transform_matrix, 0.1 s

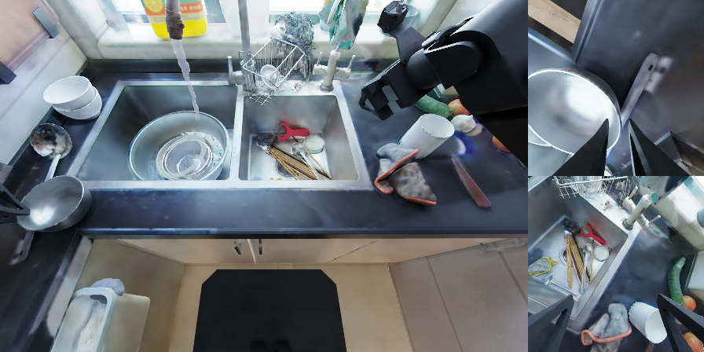R 560 -212 403, 61 5 -79, 51 -79 34, 99. L 352 528 263, 4 -12 -99, -50 85 -13, 23. Base. Camera 217 24 655, 50 0 -87, 0 -100 0
right matrix: 0.607 0.513 0.608 0.560 0.614 -0.788 0.052 -0.212 0.505 0.342 -0.793 0.403; gripper: 0.099
left matrix: -0.863 -0.504 0.044 0.352 -0.505 0.854 -0.124 0.528 0.025 -0.129 -0.991 0.263; gripper: 0.023
base: 0.000 0.000 0.000

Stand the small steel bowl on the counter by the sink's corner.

right matrix: 0.608 0.511 0.607 0.560 0.613 -0.788 0.050 -0.213 0.504 0.342 -0.793 0.403
left matrix: -0.861 -0.507 0.023 0.348 -0.506 0.852 -0.134 0.527 0.048 -0.127 -0.991 0.264; gripper: 0.024
